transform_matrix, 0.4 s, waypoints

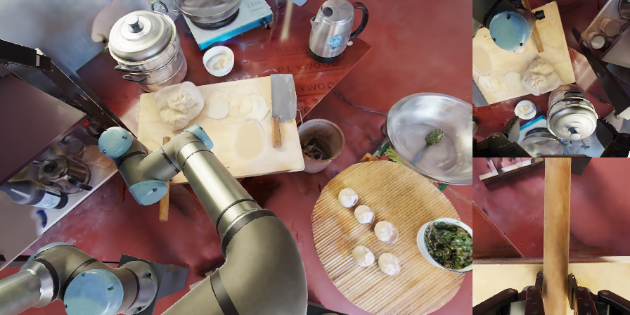R 356 304 49, 2 2 -100, -27 96 1, 29. L 410 390 540, 47 1 -88, 0 100 2, 87. Camera 181 -90 852, 34 19 -92, 22 -97 -12
right matrix: -0.961 -0.274 0.023 0.356 -0.274 0.962 0.018 0.304 -0.027 0.011 -1.000 0.049; gripper: 0.029
left matrix: -0.884 0.002 0.468 0.410 0.009 1.000 0.013 0.390 -0.468 0.016 -0.883 0.540; gripper: 0.087

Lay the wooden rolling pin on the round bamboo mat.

right matrix: -0.962 -0.272 0.018 0.355 -0.271 0.962 0.019 0.304 -0.022 0.013 -1.000 0.057; gripper: 0.000
left matrix: -0.883 0.002 0.468 0.410 0.009 1.000 0.013 0.390 -0.468 0.016 -0.883 0.540
